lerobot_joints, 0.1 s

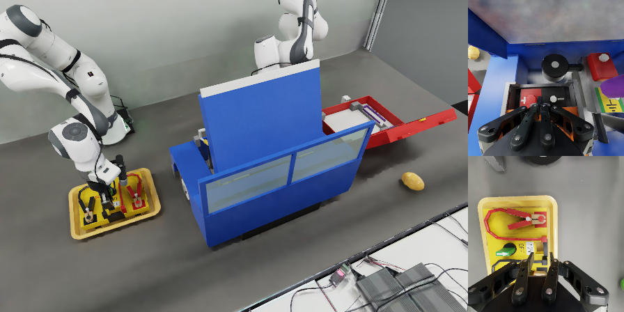R joints 99 -32 -107 -132 -44 132 -63, 508 -583 118, 0 0 -100, 100 -5 0, 37. L joints -54 14 12 -119 31 149 -67, 515 102 227, 48 0 -88, 0 -100 0, 0. Camera 1335 -459 1077, -64 29 -71, 41 91 0
{"right_j1.pos": 99.3, "right_j2.pos": -32.1, "right_j3.pos": -106.9, "right_j4.pos": -132.2, "right_j5.pos": -44.1, "right_j6.pos": 132.0, "right_j7.pos": -62.6, "right_grip.pos": 43, "left_j1.pos": -54.3, "left_j2.pos": 13.6, "left_j3.pos": 12.1, "left_j4.pos": -118.7, "left_j5.pos": 31.2, "left_j6.pos": 148.9, "left_j7.pos": -67.3, "left_grip.pos": 0}

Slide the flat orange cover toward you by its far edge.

{"right_j1.pos": 99.3, "right_j2.pos": -32.1, "right_j3.pos": -106.9, "right_j4.pos": -132.2, "right_j5.pos": -44.0, "right_j6.pos": 132.0, "right_j7.pos": -62.6, "right_grip.pos": 44, "left_j1.pos": -55.7, "left_j2.pos": 12.4, "left_j3.pos": 12.5, "left_j4.pos": -120.5, "left_j5.pos": 33.6, "left_j6.pos": 148.5, "left_j7.pos": -71.1, "left_grip.pos": 0}
